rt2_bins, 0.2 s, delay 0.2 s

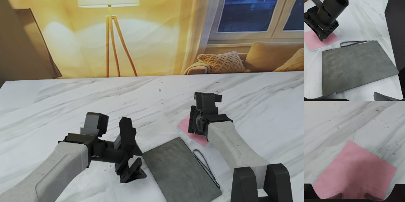R 617 -192 15, 69 -12 -71, -19 -98 -2, 47. L 437 33 85, 14 -85 -51, -98 -18 2, 74. Camera 102 -7 696, 71 0 -70, -2 -100 -2

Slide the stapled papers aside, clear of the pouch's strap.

0 118 112 129 128 128 132 84 128 128 128 128 128 128 0
